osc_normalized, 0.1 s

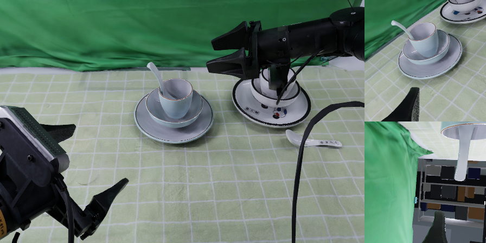R 500 -41 183, 20 91 -37, -98 19 -7, 60. L 260 144 178, 77 -52 -37, -62 -73 -29, 99. Camera 16 34 508, 69 -2 -72, 0 -100 3

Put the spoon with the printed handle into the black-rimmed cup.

[-0.030, -0.151, -0.049, -0.147, -0.001, -0.003, -0.04, 0.000, 0.000, 0.000, 0.000, 0.000, 0.000, -1.00]
